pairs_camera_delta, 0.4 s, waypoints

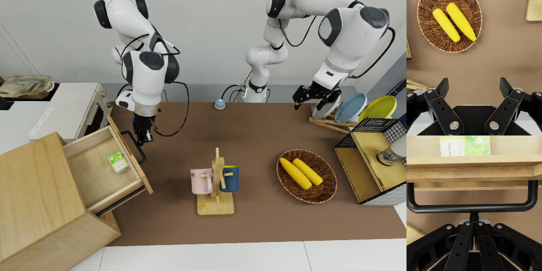R -243 30 769, -30 71 64, -57 -67 48, 1. L 399 -103 769, -6 57 82, -100 -2 -6, 87. Camera 901, 3 -59 -81

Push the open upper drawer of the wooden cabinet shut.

R: position x=-56 y=+33 z=-29 rotation rx=+0.4 ry=-0.4 rz=-0.7 grip=-1
